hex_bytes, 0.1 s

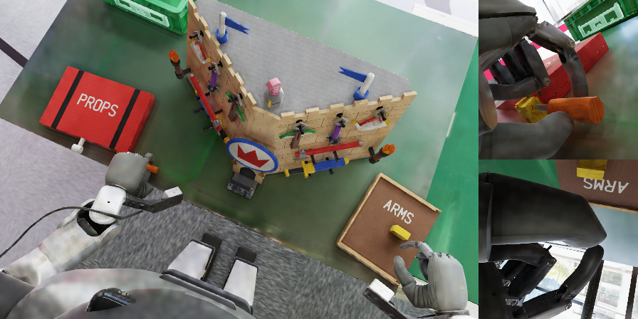R 338 785 -9, -25 90 37, 30 -29 91, 17, tips 97 103 120, 79 145 118, 44 105 59, 26 112 67, 5 111 69. L -240 954 212, -4 96 29, -31 27 -91, 16, tips 46 -109 135, 37 -146 128, 12 -108 69, -7 -113 76, -29 -111 74. Camera 974, 0 97 24, 100 0 0

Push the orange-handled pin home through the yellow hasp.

800800800800800800C688008008008008008008008008008008008008008008007DA800806800800800FFF800800800800800800800800800800800800800800800
